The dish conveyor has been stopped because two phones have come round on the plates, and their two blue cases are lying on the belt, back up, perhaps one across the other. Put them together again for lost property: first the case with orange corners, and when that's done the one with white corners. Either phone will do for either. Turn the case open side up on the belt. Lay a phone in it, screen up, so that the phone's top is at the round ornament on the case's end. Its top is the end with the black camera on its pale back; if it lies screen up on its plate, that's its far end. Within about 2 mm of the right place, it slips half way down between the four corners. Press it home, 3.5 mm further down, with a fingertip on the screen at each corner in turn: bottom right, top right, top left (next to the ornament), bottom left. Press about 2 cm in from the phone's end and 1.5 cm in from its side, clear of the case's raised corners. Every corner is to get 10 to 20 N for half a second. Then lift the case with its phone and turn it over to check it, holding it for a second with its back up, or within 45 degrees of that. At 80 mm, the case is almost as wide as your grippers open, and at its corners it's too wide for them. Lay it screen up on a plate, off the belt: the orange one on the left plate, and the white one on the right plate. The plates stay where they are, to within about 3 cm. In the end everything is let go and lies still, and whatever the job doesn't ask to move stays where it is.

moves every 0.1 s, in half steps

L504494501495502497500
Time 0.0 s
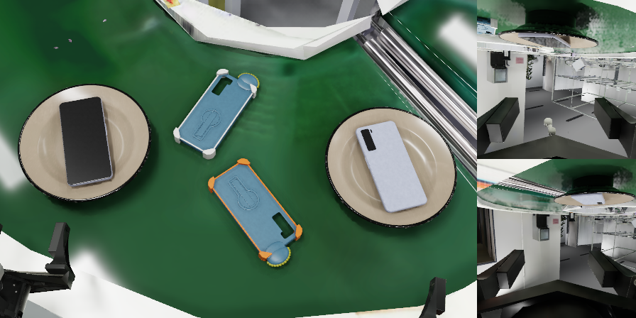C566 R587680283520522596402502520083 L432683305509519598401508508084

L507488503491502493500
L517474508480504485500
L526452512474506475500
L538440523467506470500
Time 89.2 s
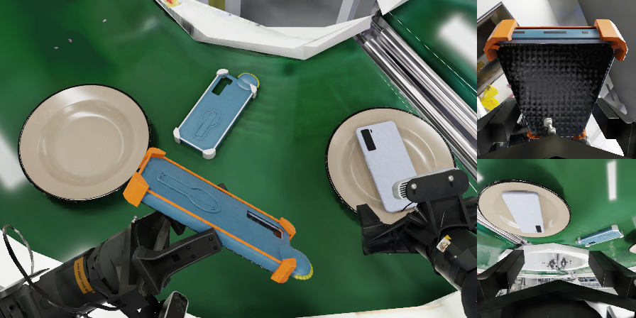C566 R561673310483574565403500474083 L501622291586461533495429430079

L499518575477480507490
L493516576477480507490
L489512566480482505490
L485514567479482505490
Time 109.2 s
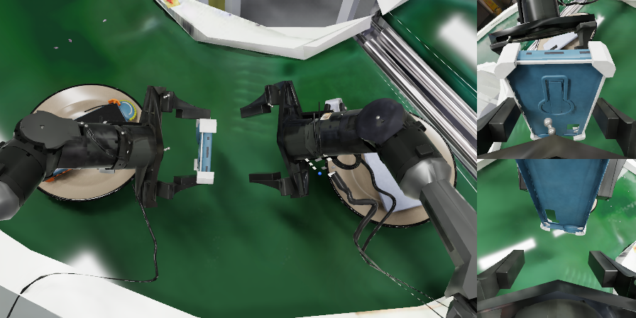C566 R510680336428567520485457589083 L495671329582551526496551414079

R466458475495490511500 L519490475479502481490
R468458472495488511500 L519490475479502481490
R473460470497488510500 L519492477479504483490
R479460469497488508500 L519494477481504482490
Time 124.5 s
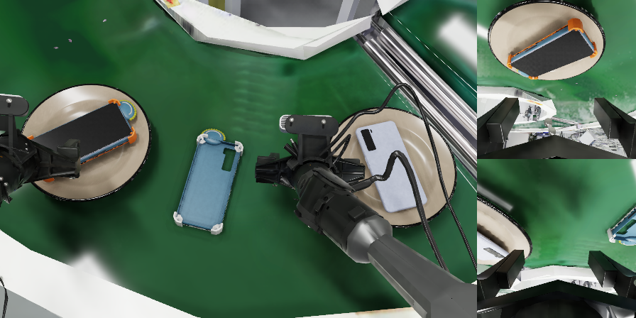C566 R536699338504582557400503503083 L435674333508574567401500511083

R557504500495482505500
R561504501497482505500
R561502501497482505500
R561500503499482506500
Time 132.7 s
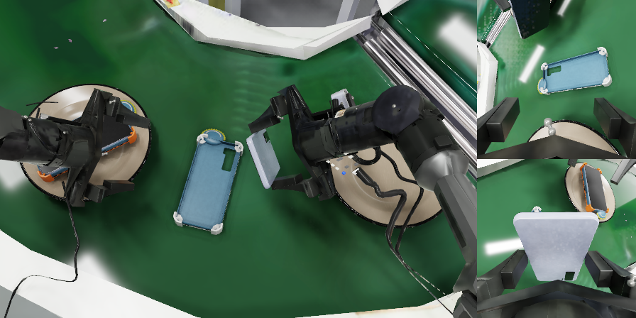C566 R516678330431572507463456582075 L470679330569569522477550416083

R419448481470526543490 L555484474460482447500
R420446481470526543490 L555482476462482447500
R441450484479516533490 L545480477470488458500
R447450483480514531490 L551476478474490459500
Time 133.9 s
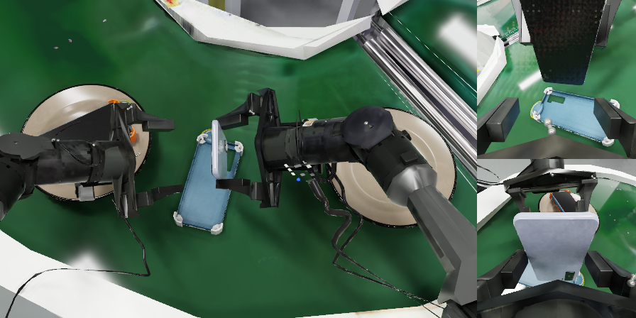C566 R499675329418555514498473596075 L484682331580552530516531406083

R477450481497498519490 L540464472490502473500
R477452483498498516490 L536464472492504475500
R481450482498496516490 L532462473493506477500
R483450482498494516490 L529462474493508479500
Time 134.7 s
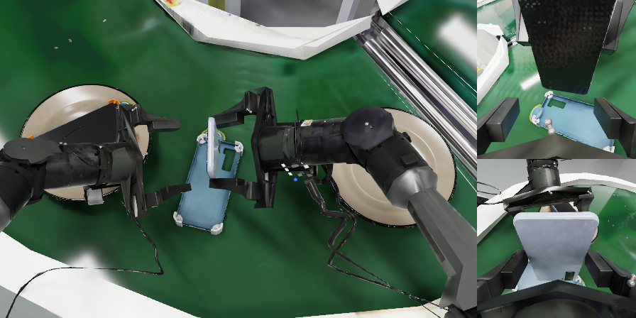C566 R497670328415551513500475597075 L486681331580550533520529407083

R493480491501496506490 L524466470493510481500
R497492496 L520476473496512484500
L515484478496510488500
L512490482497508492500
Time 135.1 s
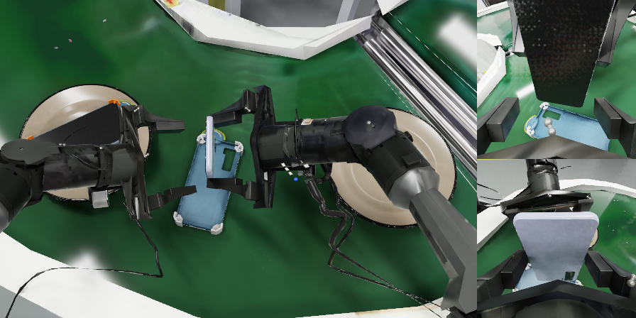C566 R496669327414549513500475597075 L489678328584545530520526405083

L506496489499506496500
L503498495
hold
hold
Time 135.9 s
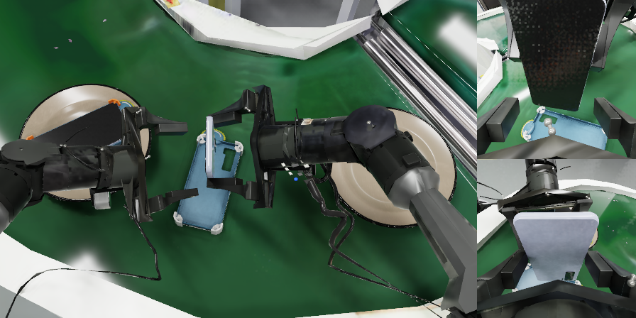C566 R496669327414549513500475597075 L490677327586544528518525405083

L524508501
L533510503
L526510510
L516506514
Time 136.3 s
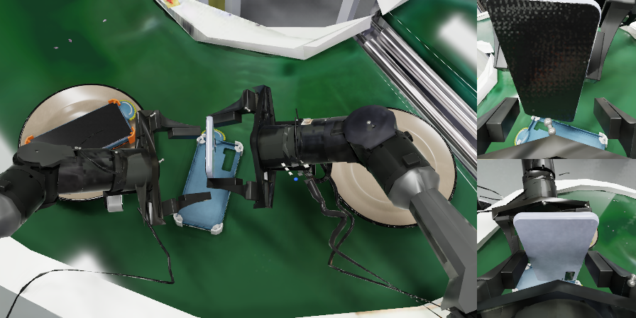C566 R496669327414549513500475597075 L494678326586543527517524405083

L507500521
L504494528
L506492525503510504500
L509494519501520508500
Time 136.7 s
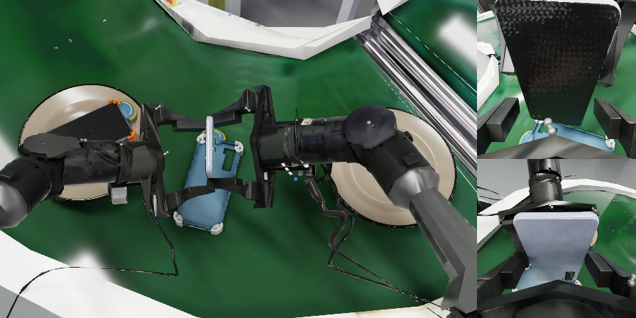C566 R496668327414549513500475597075 L496677329586544525514525404083

L510496511501526510500
L509496505501526510500
L503496506501516506500
L499498506501508504500
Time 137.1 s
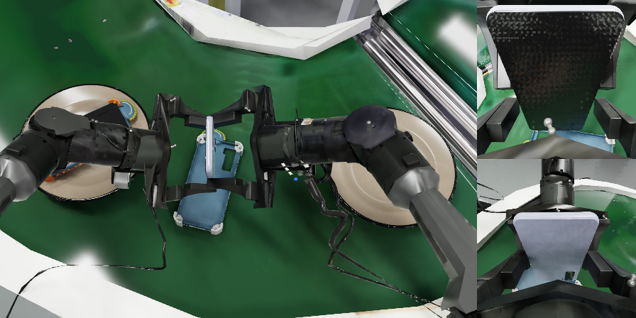C566 R496668327414549513500475597075 L498677329587547513500526403083

L494496503
L494492499502498502500
L494492499
L494492501
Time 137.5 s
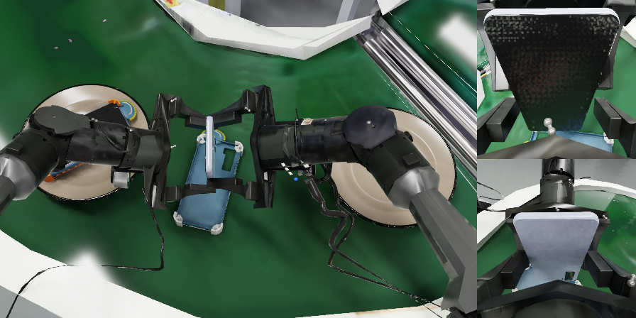C566 R496668327414549513500475597075 L498677328587547512499526404083

L494498503
L494502503
L495502505500498502479
L495500505500498502479
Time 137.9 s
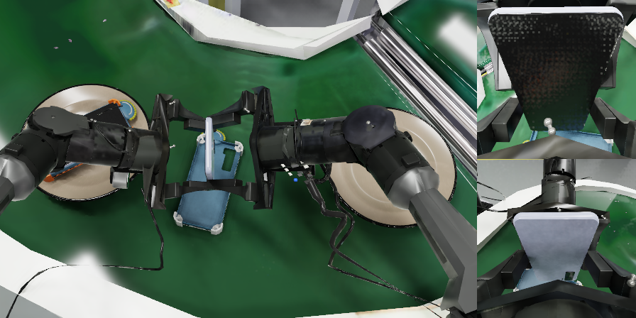C566 R496669327414549512499475597075 L498677328587547512499526403075

L494500503500498502489
L495500505500498502489
L495500505500498502488
L497500505
L496500503
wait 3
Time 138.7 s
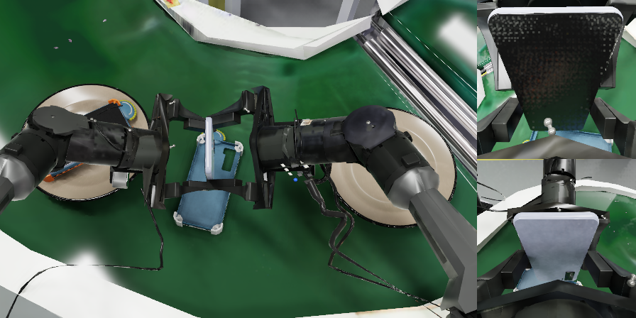C566 R496668327413549512499475597075 L498677328587547512499526403075

hold
hold
R500500502500502500514
R500500502500500500510
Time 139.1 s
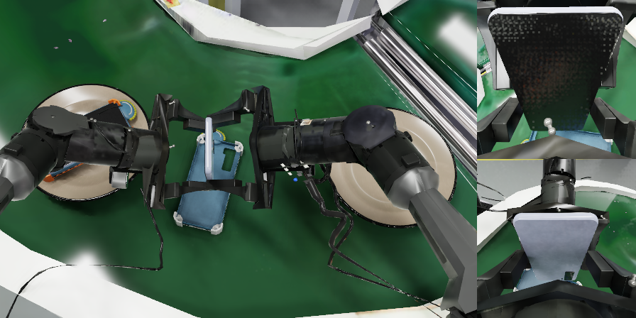C566 R496668327413549512500475597079 L497677329587548512499526403075

R500500500500500500507
R499502496 L502496502
R499504496 L504494499
R501504496 L504494499
R501504496 L502496500
R499504496 L502496500
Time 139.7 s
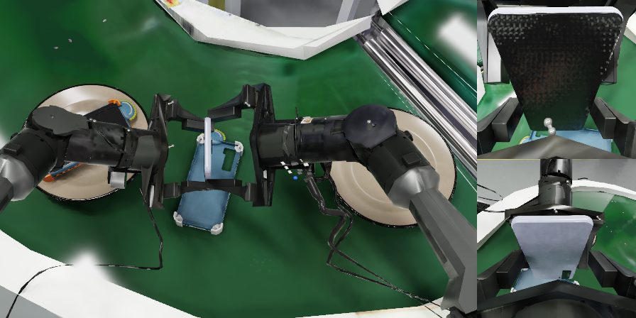C566 R496668328413548513500474597083 L497677329586549513500526403075

R505504495 L502496500
R512504496 L502496500
R530506496
R546508493
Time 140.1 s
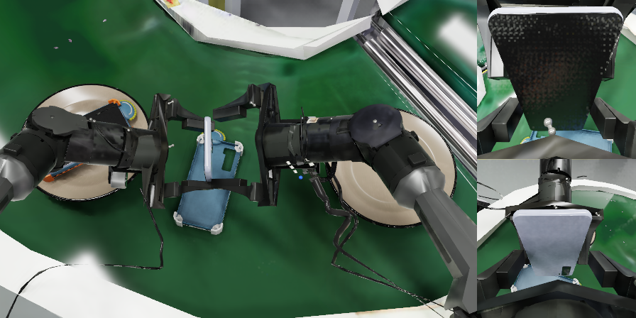C566 R499668328414548514501474596083 L497677329587548513500526403075

R563510491505494491500 L500502500505504503490
R573510485510488486500 L502504500507506505490
R564510481519480477500 L501510504514514514490
R553512476524476470500 L501516508524522523490
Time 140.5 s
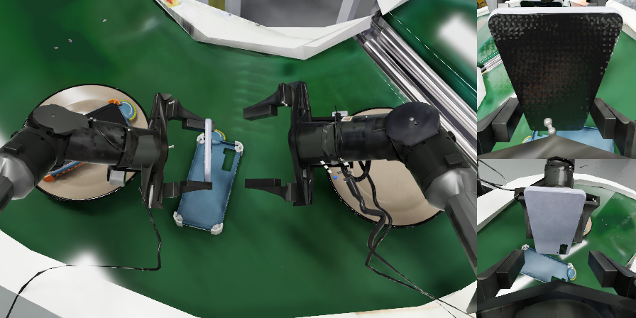C566 R510668328416553514494466594083 L497678329585551512496529405075

R545516475528474468500 L503520510529528530490
R541514478531472465500 L503524508531530532490
R544514482531474465500 L503526508531530532490
R544516484531474465500 L501526510533530534490
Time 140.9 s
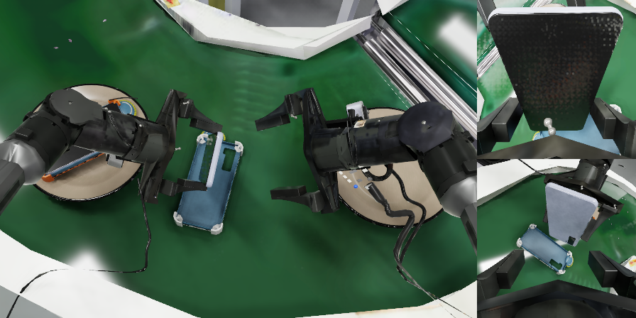C566 R516668324423563512477455586083 L497681330579561507478540411075

R546518485531474465500 L502524514535530533490
R547518487533474465500 L500524516535528533490
R547520487533476463500 L499524520537526533490
R549524487531476463500 L499524522539526535490
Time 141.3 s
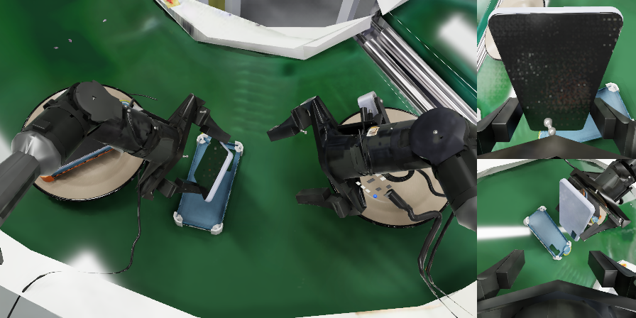C566 R522667321432572515457445571083 L497685329570572503455546424075

R551526489531476461500 L498522529541526534490
R549528491531476461500 L499520533543526534490
R552528495533478461500 L497520535543526532490
R550528499533478461500 L498518539545526532490
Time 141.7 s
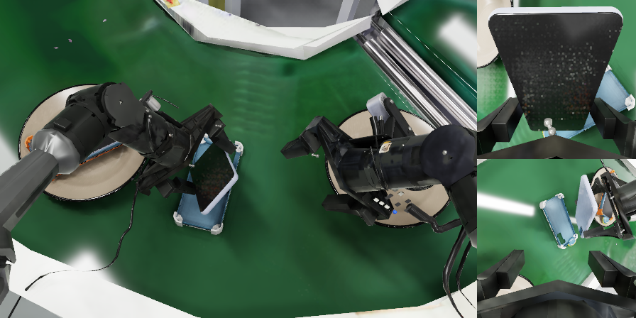C566 R531668317444581520436443552083 L497690329556583502433547443075

R551526503535478461500 L498516541547526532490
R551526503535478461500 L500514542549526531490
R551526503537478460500 L500512544549526531490
R551524505537476460500 L501510546551528531490
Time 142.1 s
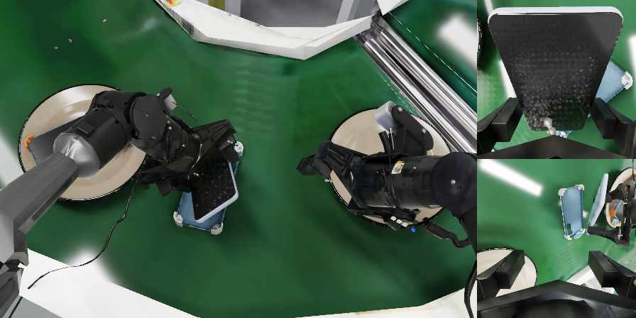C566 R538669314455585528421448532083 L496695330542590507417541462075

R552524509539476460500 L501508548553528531490
R552522511539476460500 L501506550553530531490
R554522510538478458500 L503504552555530528490
R554520512538478458500 L504502554555532528490
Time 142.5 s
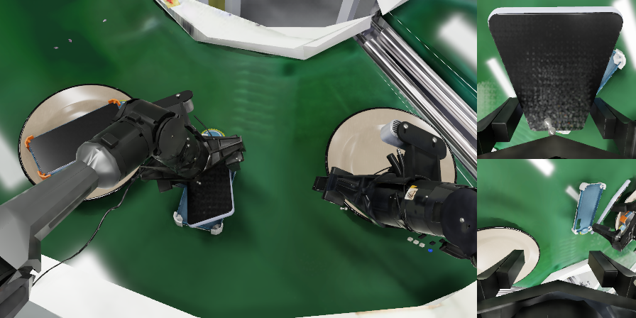C566 R545670311464585538410457512083 L496699331529595515407531483075

R555518514540478458500 L506502554555532528490
R555518516540476458500 L505504552555534528490
R555516518540476458500 L507506549555534528490
R557514518540476458500 L511506551554536526490
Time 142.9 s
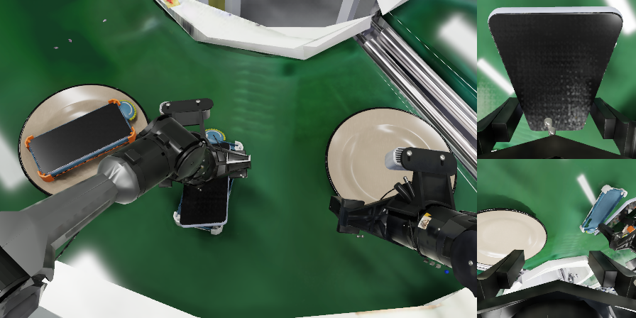C566 R551672308472582549404472491083 L494703333516595527401516502075

R544512524532486467500 L513494549545528516490
R538510527526490472500 L517496546540526510490
R535508529523492475500 L518496542537524507490
R532508528521492477500 L520498540535524507490
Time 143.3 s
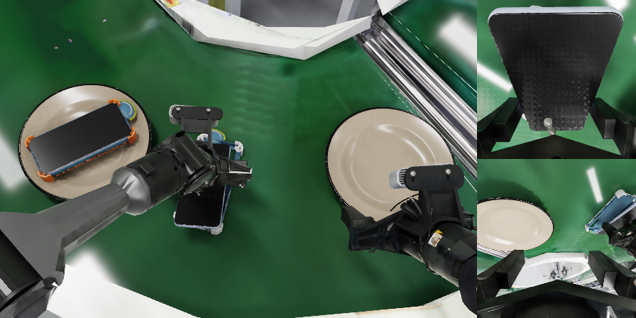C566 R555672307475579556403483482083 L493707335510593534401507511075

R530508528519494477500 L522496539533522505490
R528508528517494479500 L522492539531522504490
R526508529518496481500 L524490537531522502490
R530508528519496479500 L525486535531524502490
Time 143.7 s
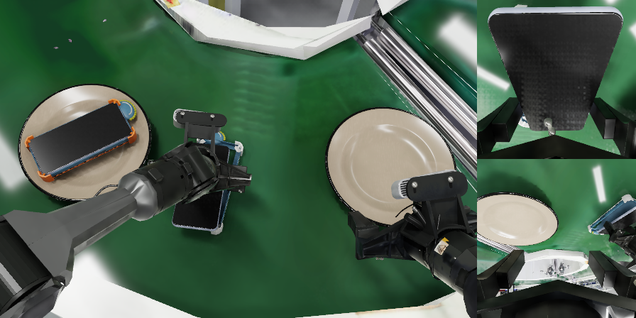C566 R557672306477577559403490476083 L493710336507592538401502514075

R530508528519494479500 L527484532529524502490
R527506530518496481500 L529478532526524500490
R521506531514498484500 L529476530524522497490
R517504532510502488500 L527474530524520497490
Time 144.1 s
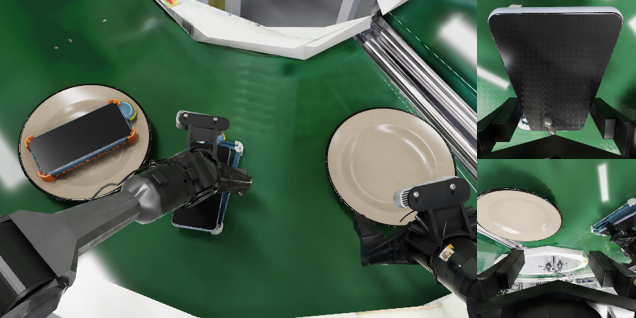C566 R559673306478575562404495473083 L493711336506592540401500516075

R514506530509502491500 L526474529524520497490
R514506530507502491500 L526474529524520497490
R514506530506502489500 L526474529521520495490
R514506528507502491500 L524474527520518495490
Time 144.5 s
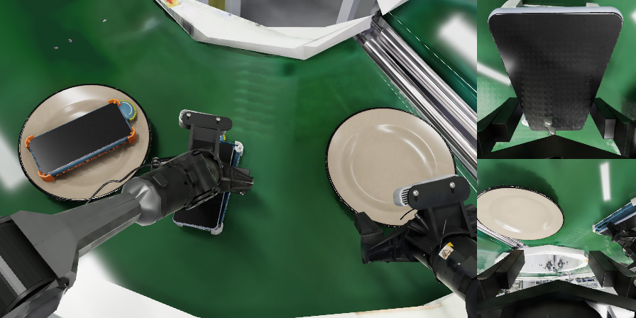C566 R560673308480575563404497473083 L494711337509590543402500520075

R511504523505502493500 L517478522516514498490
R504500514 L510482515512510500490
R501500506 L505486509508506501490
L503492504
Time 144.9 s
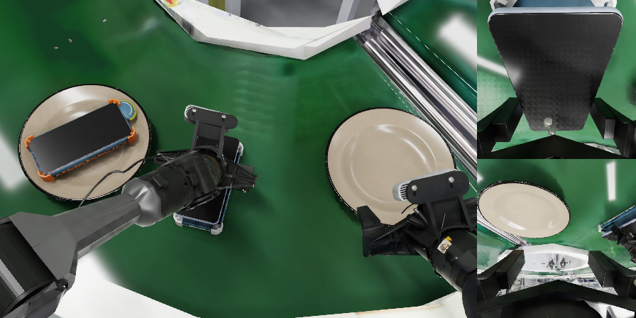C566 R561673310482574565404500474083 L496709340511587547403499525075

L500496502
hold
hold
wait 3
L500508500
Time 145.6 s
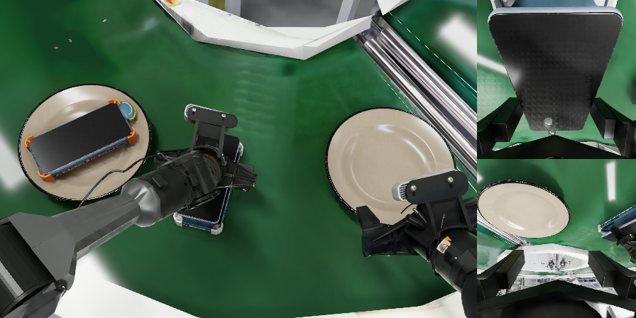C566 R561673310482574565404500473083 L496708340512587548403499525075

L500514500
L502514500
L502518500
L500522500
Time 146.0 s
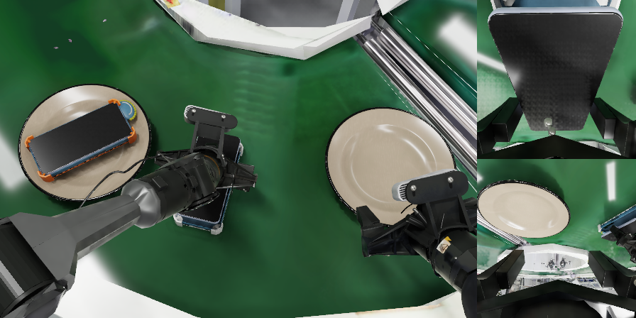C566 R561673310482574565404500473083 L496709340512586549403500525075

L500528498
L498524498
L500518498
L500514498
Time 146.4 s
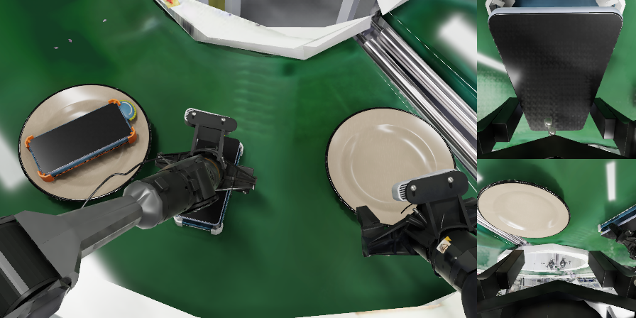C566 R561673310482574565404500473083 L496711340512586549403500525075

L500514498
L498514498
L498512498
L498512498
L498512498
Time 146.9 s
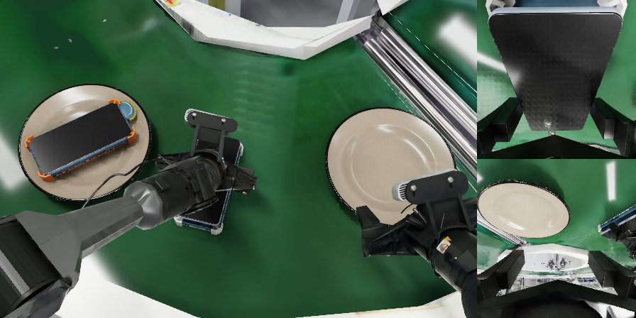C566 R561673310482574565404500473083 L496711340512586549403500525075

L498512498
L498508500
L498506500
L500502500
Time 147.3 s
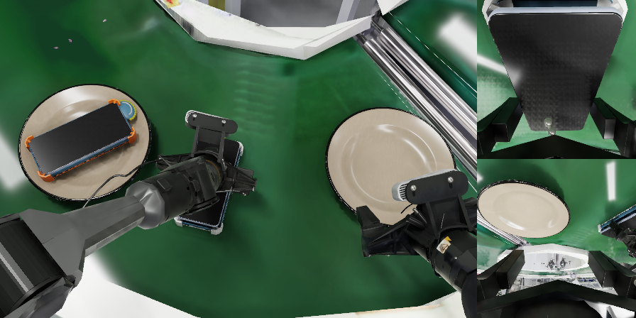C566 R561673310482574565404500473083 L496713340512587548403499525075

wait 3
L500502500
L500506500498500498490
L500508500
L500512500
L498510500
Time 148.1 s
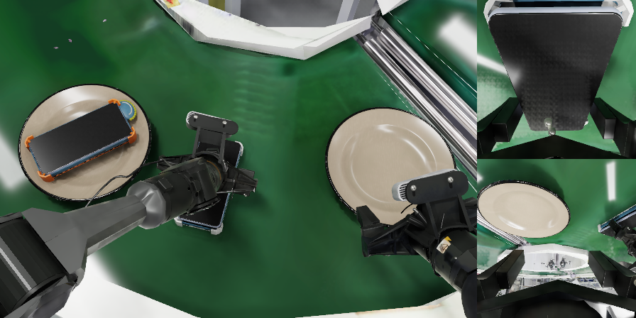C566 R561673310482574565404500473083 L497714339512587548403500525075

L496506501
L494506501
L494506501
L494506501
L494504501
L496504501
L496504499
L498504498
L498504498
L498504498
L498504498
L498504498
L498504498
L498504498
L498502498
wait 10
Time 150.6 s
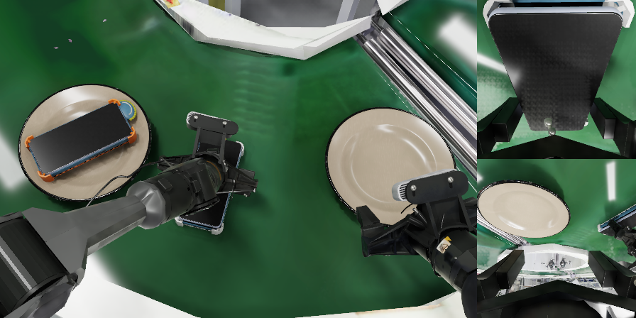C566 R561673310482574565404500473083 L497714340513587548403501525075

L498502500500500502514
L498502500500500502509
L498502500500500502507
hold
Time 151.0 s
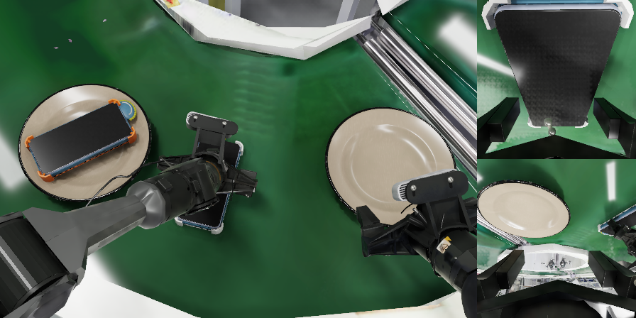C566 R561673310482574565404500473083 L497714340513587548403500525083

hold
hold
hold
hold
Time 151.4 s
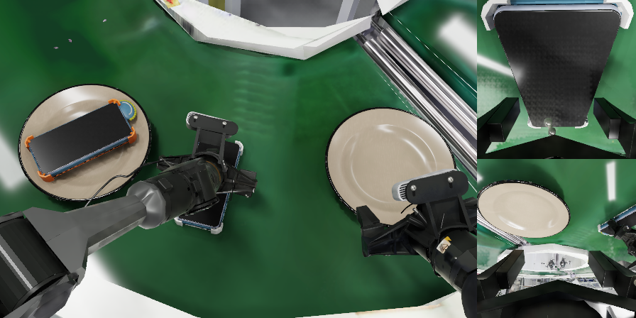C566 R561673310482574565404500473083 L496715339512587547403499525083

L500490500
L507472503501500496500
L507454503503500495500
L508438503503500495500
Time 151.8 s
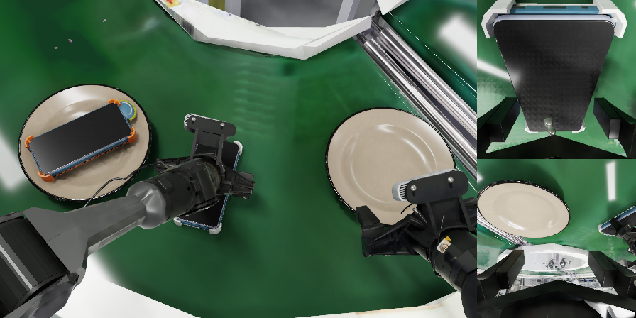C566 R561673310482574565404500473083 L495714339510588546403498524083

L508430489504502499500
L508430471503502504500
L507458450501502508500
L508480444499502510500
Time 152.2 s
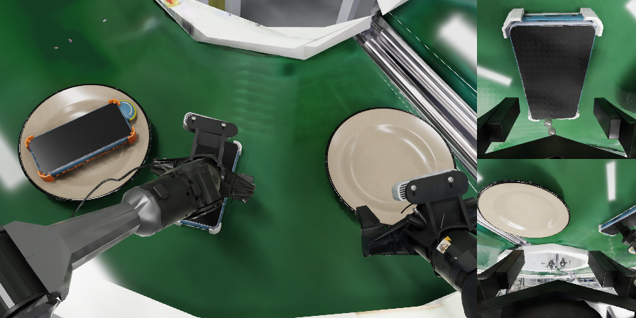C566 R561673310482574565404500473083 L494707333505589545403493524083

L507496449499502510500
L502498461501502508500
L502496469501502506460
L500494474501502506460
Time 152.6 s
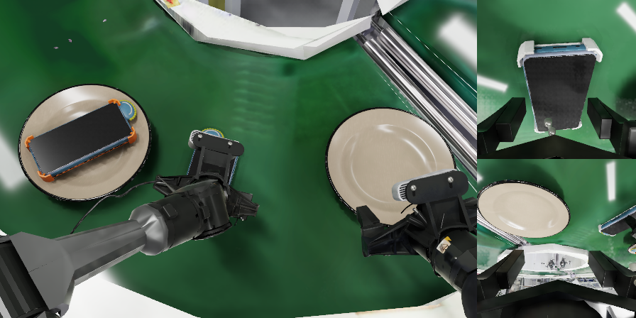C566 R561673310482574565404500473083 L494709327500590544404489524059

L501496476501502506460
L501496478503502506460
L499494480503500504463
L499494482503500504480
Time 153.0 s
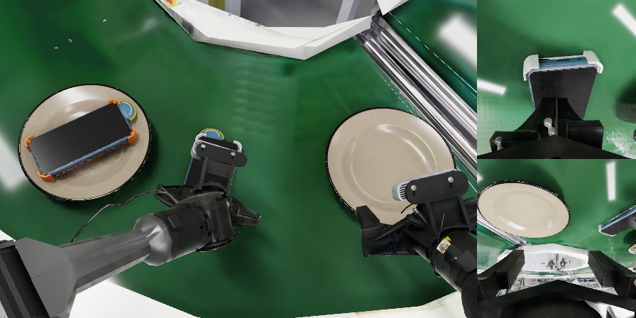C566 R561673310482574565404500473083 L494710324498590544404486524001

L500492486
L500492488501502504500
L498494488
L499492490
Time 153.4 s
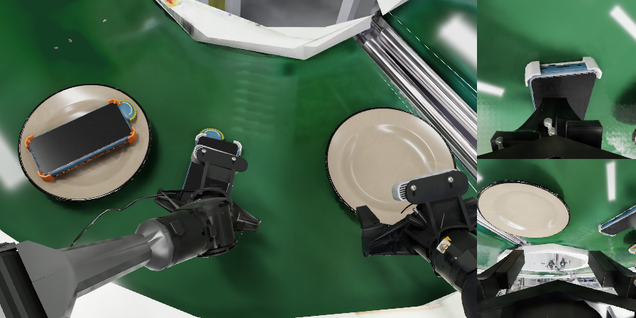C566 R561673310482574565404500473083 L494710322497590544404485524000

L501492494
L501490496
L499492496
L501492496
L502492498
L500492498
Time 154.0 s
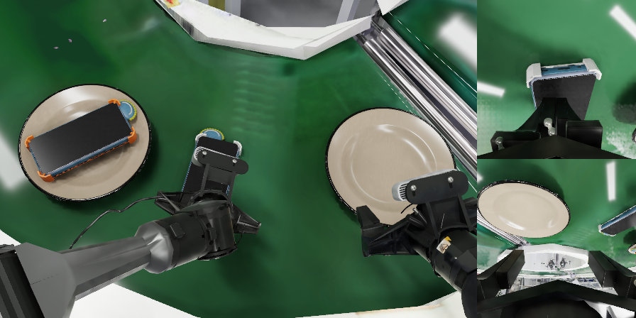C566 R561673310482574565404500473083 L494709321497590544404484525000

L500494500
hold
hold
hold
L500506502
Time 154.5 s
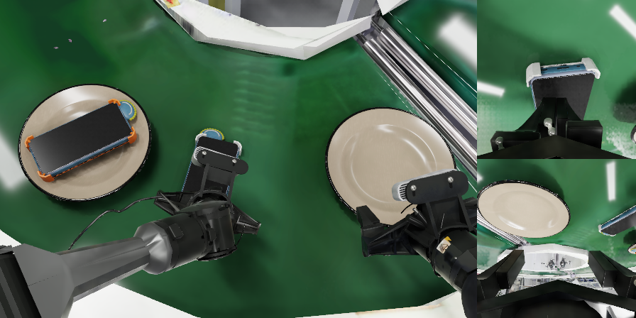C566 R561673310482574565404500473083 L494709321497590544404484525000

L500514502
L498528502
L498540502500498502500
L495546497
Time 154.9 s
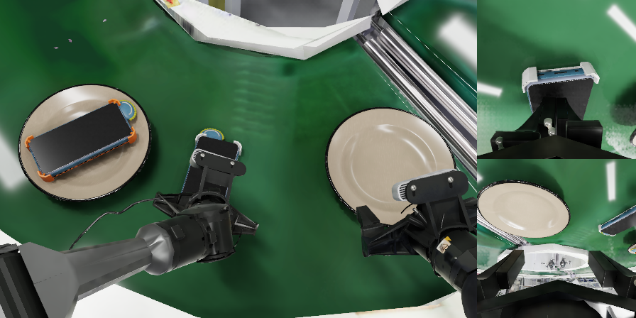C566 R561673310482574565404500473083 L493711321495589545404483523000

L493544493
L488542490
L484548484
L481548482494500503500
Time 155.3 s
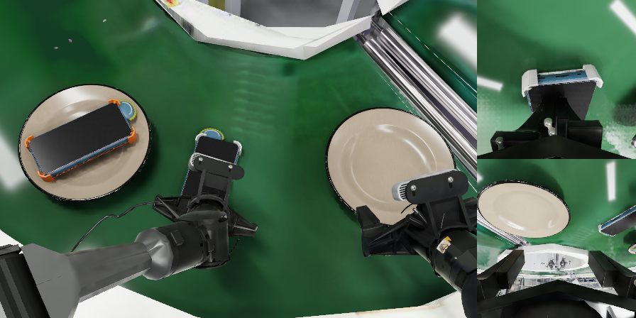C566 R561673310482574565404500473083 L493713321498588548404485523000

L477550481493500505500
L475554479491500507500
L472558476489498508500
L470560474489498510500
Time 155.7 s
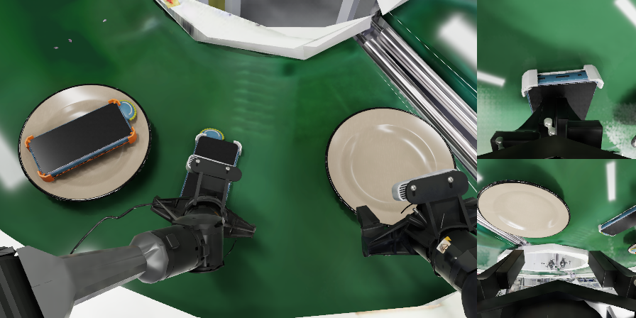C566 R561673310482574565404500473083 L493713321500587550404486523000

L468562474487498510500
L468564472488498512500
L468564472486498512500
L468564472486498514500
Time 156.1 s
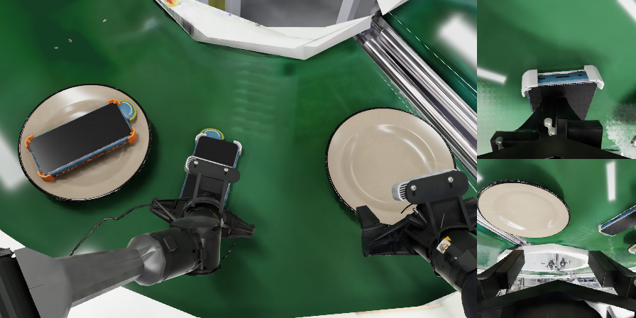C566 R561673310482574565404500473083 L493713321501586551404488524000

L468564472484498514500
L468564472484498514500
L468564474484498514500
L468564474486498514500
L468564474486498514500
L468562474484498514500
L468564472484498514500
L468564474484498514500
L468562474486498514500
L468562474486498514500
L473552478484498514500
L479542483484498514500
L486530488486498514500
L497516492486498512500
